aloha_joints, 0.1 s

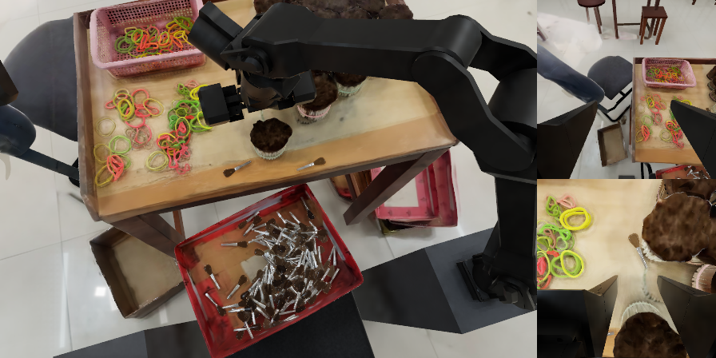R joints 40 126 98 -47 11 38, 389 -26 45, 32 1 -95, 2 -100 -1, 46. L joints 0 71 74 -44 -1 -1, 355 312 290, 76 1 -65, 2 -100 0, 85. Camera 51 42 577, 34 -9 -94, -27 -96 0
[-0.003, 1.233, 1.299, -0.770, -0.013, -0.014, 0.99, 0.699, 2.195, 1.710, -0.823, 0.200, 0.659, 0.53]

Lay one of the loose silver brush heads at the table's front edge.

[-0.003, 1.233, 1.299, -0.770, -0.013, -0.014, 1.00, 0.696, 2.208, 1.711, -0.812, 0.197, 0.653, 0.53]
